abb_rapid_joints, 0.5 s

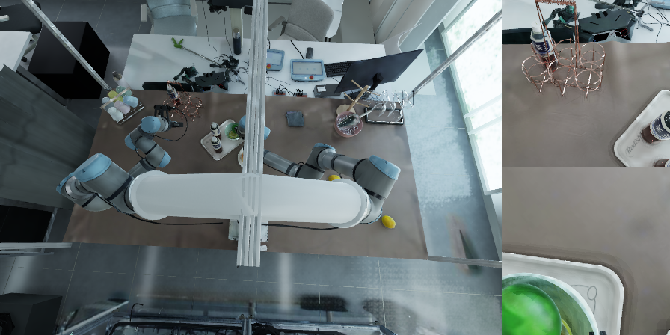R joints 34 -25 54 -67 108 109, 579 84 83, 14 16 -98, -64 -74 -21, 7. L joints -63 -91 -134 -96 -109 -48, 498 465 386, 50 0 -87, -1 -100 0, 88. Camera -142 -11 1583, 31 0 -95, 4 -100 1
T_ROB_R: MoveAbsJ [33.7,-24.8,54.0,-67.3,107.9,109.5], vmax, fine, tool0;
T_ROB_R: g_MoveTo 6.7;
T_ROB_L: MoveAbsJ [-63.2,-90.7,-134.5,-95.6,-109.3,-47.8], vmax, fine, tool0;
T_ROB_L: g_MoveTo 87.6;

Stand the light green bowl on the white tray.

T_ROB_R: MoveAbsJ [33.4,-24.2,52.5,-66.3,107.6,109.7], vmax, fine, tool0;
T_ROB_R: g_MoveTo 0.2;
T_ROB_L: g_MoveTo 87.3;
